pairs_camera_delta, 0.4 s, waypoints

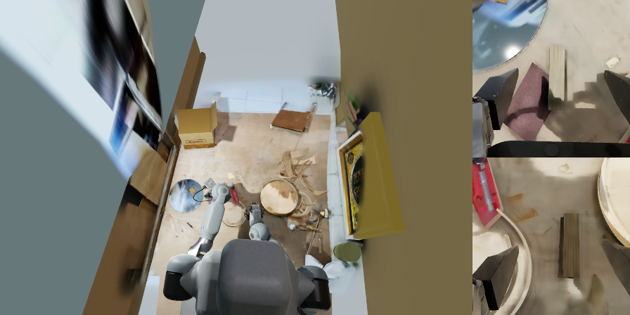R 105 327 1485, -3 -18 98, 100 -3 3, 76. L -164 218 1529, -28 11 95, 71 -64 29, 77. Camera 1572, 1 -40 -92

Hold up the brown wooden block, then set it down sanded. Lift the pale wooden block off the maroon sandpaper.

R: position x=+13 y=+33 z=+37 rotation rx=+0.2 ry=+1.9 rz=+4.0 grip=-33 | L: position x=+4 y=+28 z=+44 rotation rx=+0.3 ry=+0.2 rz=+0.8 grip=-30
